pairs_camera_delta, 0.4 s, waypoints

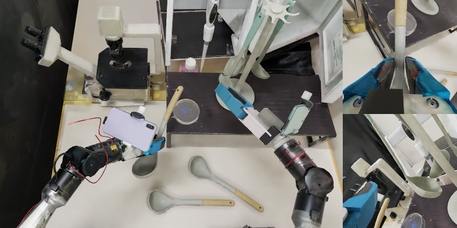R 145 -62 747, -51 -75 43, 66 -2 75, 40. L -42 82 887, 53 -13 84, 82 34 -46, 18. Camera 1046, 3 -43 -90

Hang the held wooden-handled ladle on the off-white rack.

R: position x=-24 y=+28 z=+30 rotation rx=-6.5 ry=-3.5 rz=+0.1 grip=+1 | L: position x=+49 y=-20 z=-34 rotation rx=+3.7 ry=+7.1 rz=-2.5 grip=-18
